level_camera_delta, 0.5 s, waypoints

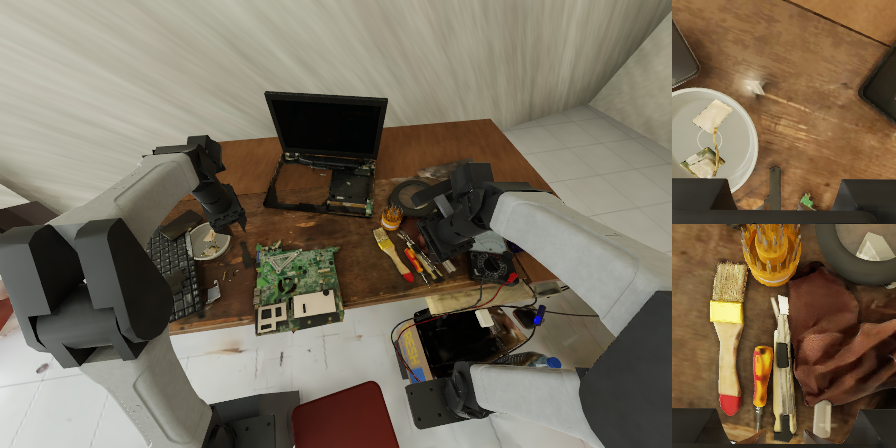R 245 516 254, -10 95 28, 90 -3 43, 33. L -257 518 332, -9 97 23, 87 -4 49, 26. Camera 587, 0 82 57, 100 1 0

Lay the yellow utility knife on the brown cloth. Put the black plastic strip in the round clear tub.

R501519488493499500501 L502521489492499499501
